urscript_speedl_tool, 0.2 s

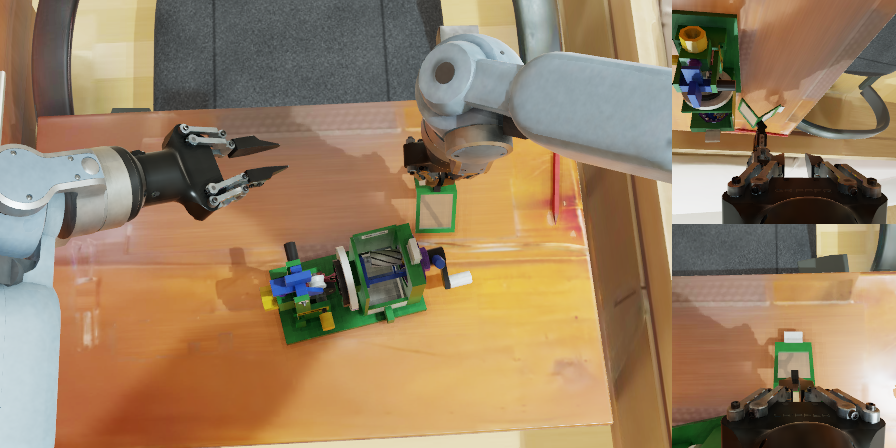R 118 1034 387, 0 100 8, 100 0 3, 8. L -63 907 366, 74 57 37, -38 -10 92, 24. Camera 1099, 0 95 31, 100 0 0

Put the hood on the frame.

speedl(in_tool([0.004, 0.000, -0.082, 0.00, 0.00, 0.00]), a=5) # right
rq_move(255) # right
speedl(in_tool([0.000, 0.000, 0.000, 0.00, 0.00, 0.00]), a=5) # left
rq_move(196) # left
